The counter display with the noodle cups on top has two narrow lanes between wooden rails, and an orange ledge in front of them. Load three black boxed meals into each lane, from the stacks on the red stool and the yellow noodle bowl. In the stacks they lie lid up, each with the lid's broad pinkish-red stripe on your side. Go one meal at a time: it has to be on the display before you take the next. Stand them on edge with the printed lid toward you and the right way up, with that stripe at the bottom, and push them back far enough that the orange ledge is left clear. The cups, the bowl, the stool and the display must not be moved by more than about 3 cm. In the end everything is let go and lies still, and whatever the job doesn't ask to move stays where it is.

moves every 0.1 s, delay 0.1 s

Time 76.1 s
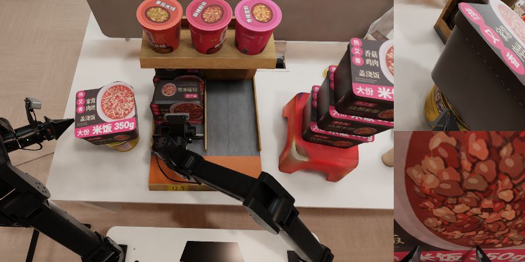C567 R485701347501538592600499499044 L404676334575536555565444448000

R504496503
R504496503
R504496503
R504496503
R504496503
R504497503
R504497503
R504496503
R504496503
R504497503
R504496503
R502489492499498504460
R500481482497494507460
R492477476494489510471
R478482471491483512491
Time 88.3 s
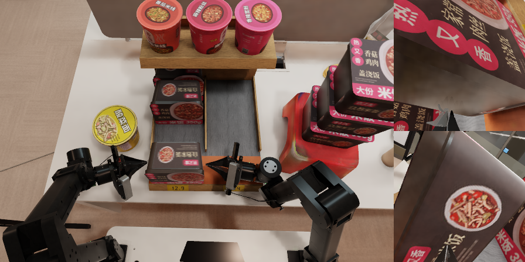C567 R507695305402501518515451586000 L460691305590524535499583444000

R508499500 L494498500
R505499500 L497498500
R502498500
hold
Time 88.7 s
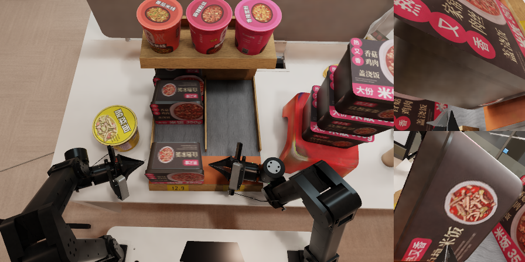C567 R509695305402501518515451586000 L458691305591524535499583445000

L500498501
L500498501
hold
hold
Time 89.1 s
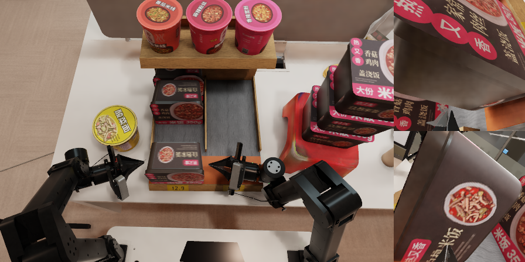C567 R509694305402501518515451586000 L458691305591523535500584445000

hold
hold
R504500497497504498540 L493497495497495498500
R507500493494508497540 L487493490494490496500
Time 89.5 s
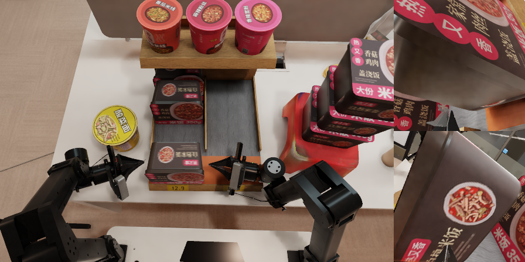C567 R510694304402501519516451586006 L458691305591522536501583445000

R508502491490512497533 L484486487492486493500
R508503489488514496513 L484481487491485491500
R507503488487517496500 L485477488489484490500
R505504489487518496500 L486475488488484489500
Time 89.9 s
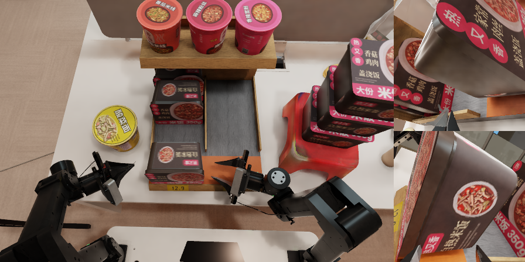C567 R513694300406508532527460588044 L451685301584519550518578440000

R503505489486519497500 L486475488489484488500
R502505489486519497500 L487477488489484487500
R501505489486519497500 L489478488489484487500
R499505490487519497500 L490477488489484487500
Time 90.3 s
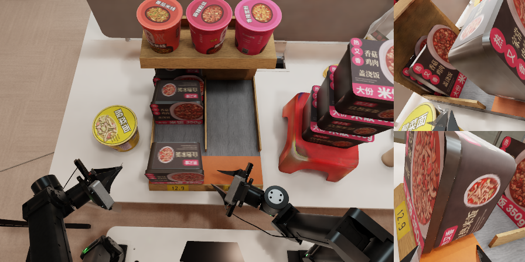C567 R514693293415517550545472585044 L445675296574516566541567438000

R497505490487520497500 L491480490490486488500
R496504490487520497500 L492482491491487489500
R494502491487521497500 L494486493493490492500
R492502491488521496500 L495489495495492493500
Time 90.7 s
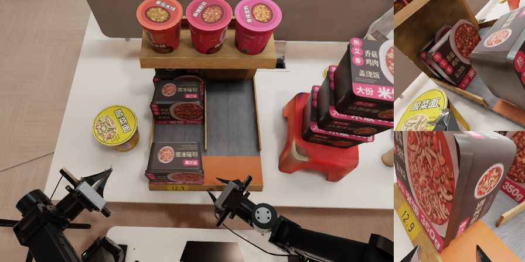C567 R511693288429528564562483576044 L442667293562515577560554441000

R490503491489521496500 L497494497497495496500
R490503492489522497500 L499497499499498498500
R487505493490522497500
R485506494491522497500
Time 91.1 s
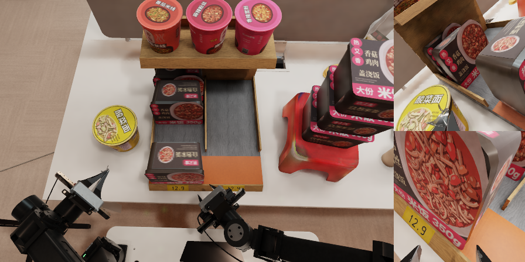C567 R505693284447540575578490561044 L441665292558515580566549443000

R483509496493523498500
R482510498495523499500
R481512502497523499500
R480513504499524500500
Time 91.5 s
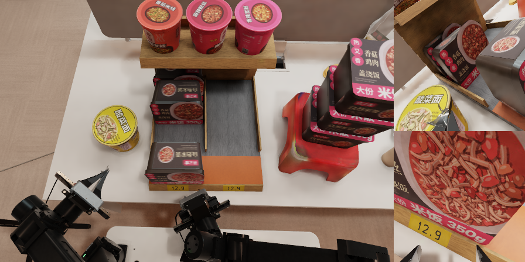C567 R495695282468547582592493539044 L441665292558514580566549443000

R482513506502523501500
R485512508505522501500
R490508510507519501500
R495505509508516500500
